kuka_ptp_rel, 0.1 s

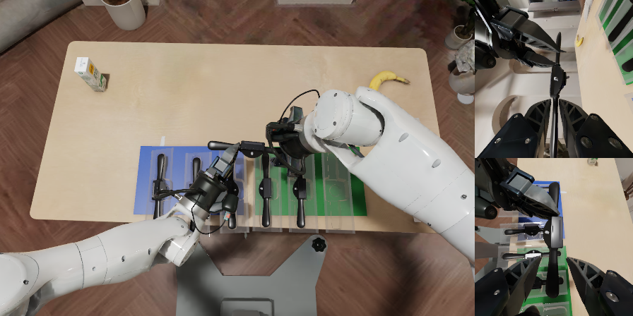R joints 9 -62 -21 -72 50 29 53, 523 -33 190, 8 40 -91, 100 -2 9, 42. L joints 16 -44 33 -101 0 28 48, 523 64 184, 87 -49 3, 3 0 -100, 12. Camera 293 32 854, 29 3 -96, 7 -100 -1

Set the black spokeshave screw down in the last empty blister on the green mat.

R: PTP_REL {A1 -0.19, A2 -0.14, A3 0.00, A4 0.09, A5 0.00, A6 -0.02, A7 -0.13}
R: GRIP(41.6)
L: GRIP(0.0)
